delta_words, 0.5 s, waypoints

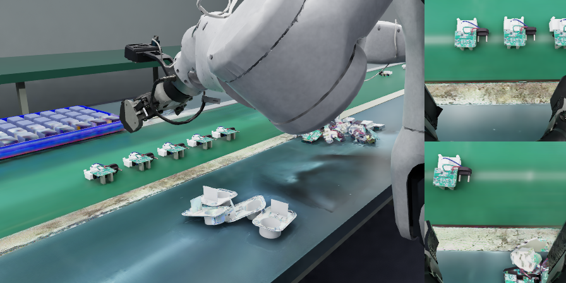R 188 216 1143, -54 66 52, 69 0 72, 119. L -131 200 789, -57 62 54, 69 0 72, 119. Camera 355, 0 31 95, 100 0 0

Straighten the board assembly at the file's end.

R right 20 up 10 away 8 tipaway 1 tipleft 1 open 2 L right 0 tipaway 0 open 1
